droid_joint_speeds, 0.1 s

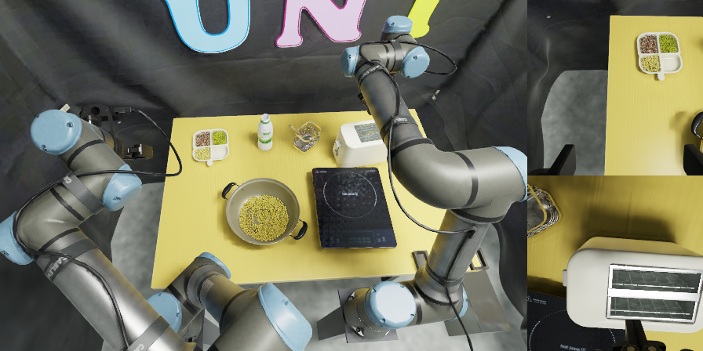R joints -85 -115 -67 -97 90 -8, 641 -390 268, -12 -3 -99, 21 -98 0, 0. L joints -45 -55 -110 -86 72 40, 376 372 414, 47 -1 -88, 2 -100 2, 88. Camera -107 42 1086, 52 -3 -86, -5 -100 0

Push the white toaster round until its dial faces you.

[0.00, 0.14, -0.30, 0.27, -0.11, 0.05, 1.00, 0.00, 0.00, 0.00, 0.00, 0.00, 0.00, 0.00]
